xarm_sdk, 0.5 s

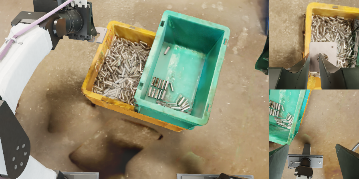R 275 -273 511, 46 2 -89, 2 -100 -1, 87. L 459 151 309, 58 -31 -76, -24 -95 21, 17. Camera 104 8 907, 27 1 -96, 2 -100 -1
right.set_servo_cartesian([274.9, -272.8, 510.8, -179.4, -27.6, 1.0])
right.set_gripper_position(850)
left.set_servo_cartesian([459.2, 151.2, 308.5, 164.5, -38.3, -4.3])
left.set_gripper_position(168)

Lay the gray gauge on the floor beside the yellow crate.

right.set_servo_cartesian([275.1, -272.8, 510.9, -179.4, -27.6, 1.0])
left.set_servo_cartesian([471.1, 237.8, 191.1, 171.5, -40.5, -12.0])
left.set_gripper_position(0)
